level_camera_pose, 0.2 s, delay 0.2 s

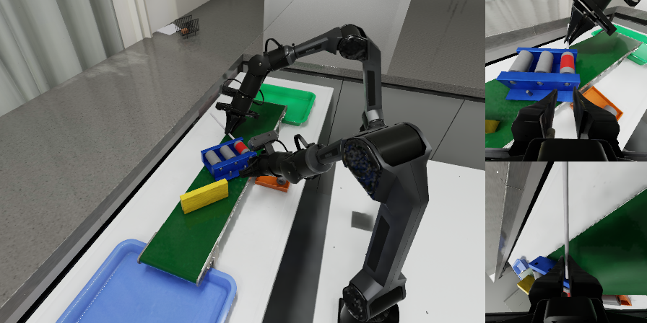R -41 569 776, -40 87 -28, 76 49 42, 5. L 36 575 631, -42 56 72, 87 1 50, 22. Camera 683, 0 67 74, 100 0 0
R490642444460587472576549542005 L509644408458556572587501550022

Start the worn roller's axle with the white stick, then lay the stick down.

R491642442460587472576549543000 L508644409458556572587501550022
